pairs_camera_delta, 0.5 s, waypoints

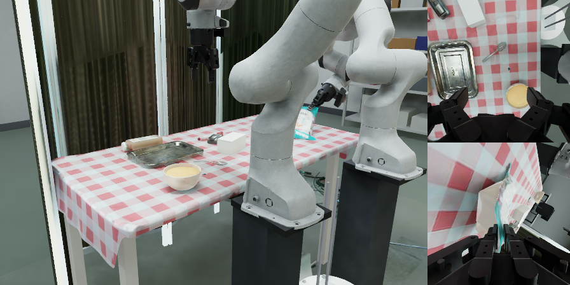R 453 -159 1710, -69 60 -41, -2 -57 -82, 9. L -36 -203 1176, 1 96 29, 59 23 -77, 85. Camera 468, 0 -95 -30

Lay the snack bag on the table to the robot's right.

R: position x=+3 y=+2 z=-2 rotation rx=-0.4 ry=-0.1 rz=-0.9 grip=-9
